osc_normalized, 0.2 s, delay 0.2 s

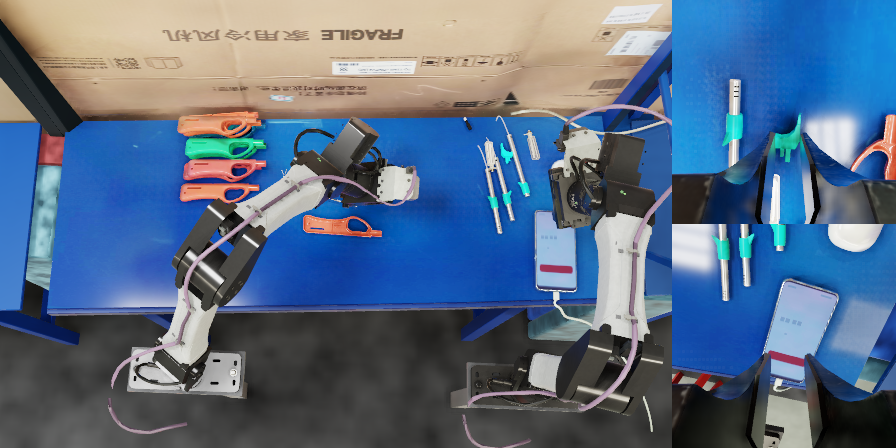R 295 -350 136, 39 11 -92, 26 -97 -1, 27. L 352 -21 22, 9 -62 -78, -99 4 -14, 20. Camera -79 32 1326, 27 1 -96, 5 -100 0

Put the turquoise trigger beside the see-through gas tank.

[0.000, 0.000, 0.000, 0.000, 0.000, 0.000, 0.36, 0.000, 0.000, 0.010, -0.001, -0.005, 0.002, 0.19]
